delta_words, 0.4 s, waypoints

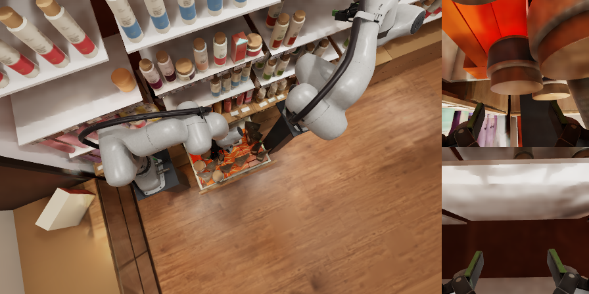R 549 727 838, -33 53 78, -92 1 -39, 91. L -114 1380 315, -67 72 -21, 30 0 -95, 90. Camera 1120, 0 97 25, 100 1 0

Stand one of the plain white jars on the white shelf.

L left 2 down 27 near 2 tipaway 0 open 1
